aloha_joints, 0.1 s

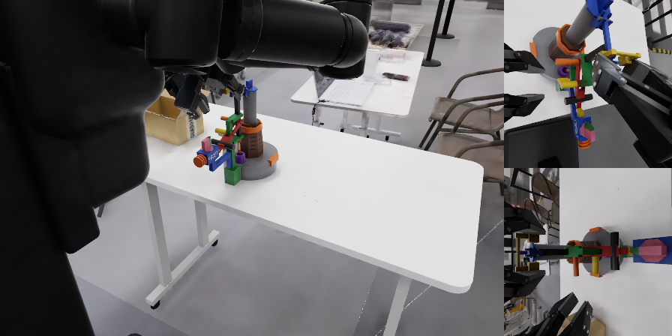R joints -79 -26 97 -122 61 7 88, 412 34 279, 68 5 -73, -7 100 1, 54. L joints 88 117 67 -115 43 21 -34, 396 134 208, 6 -59 -80, -100 2 -9, 32. Camera -345 -555 631, 70 48 -52, 56 -83 -1
[1.536, 2.046, 1.165, -2.015, 0.756, 0.370, -0.585, 0.30, -1.370, -0.453, 1.699, -2.131, 1.068, 0.120, 1.541, 0.50]

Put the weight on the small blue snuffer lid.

[1.536, 2.046, 1.165, -2.015, 0.756, 0.370, -0.585, 0.30, -1.388, -0.443, 1.732, -2.122, 1.074, 0.136, 1.535, 0.12]
